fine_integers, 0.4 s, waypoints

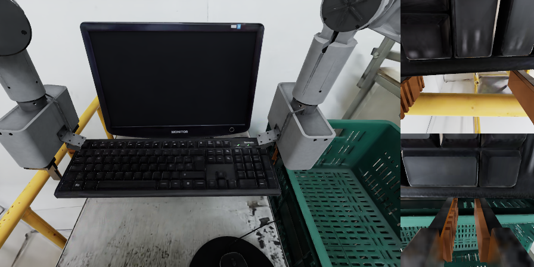R 572 -167 160, 10 -2 -99, 99 1 10, 12. L 566 299 158, 0 13 -99, -100 -3 0, 64. Base. Camera 296 0 481, 75 1 -67, 0 -100 -1
57192,-16665,16036,21467,21716,934,1232,56563,29864,15811,-21880,21231,1342,6417,0,0,0

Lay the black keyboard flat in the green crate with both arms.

55801,-16464,16767,21372,21890,1133,1187,55275,29915,16392,-21849,21218,1372,6241,-6,0,1
